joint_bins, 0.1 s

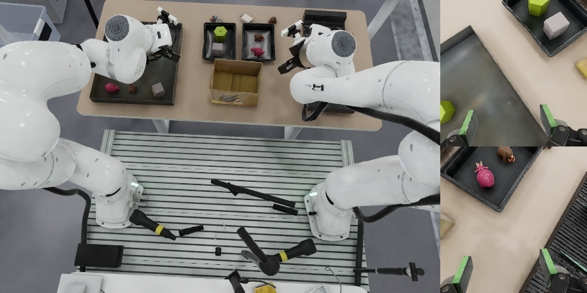R joints 18 -17 4 -158 3 172 -18, 477 -227 103, 48 19 -86, 59 -79 15, 82. L joints -19 -16 -1 -156 -1 170 13, 487 242 115, 48 -19 -86, -51 -86 -9, 82. Camera -203 7 988, 34 1 -94, 5 -100 0

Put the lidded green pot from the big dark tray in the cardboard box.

126 129 131 132 130 121 142 240 124 132 137 134 125 118 144 254
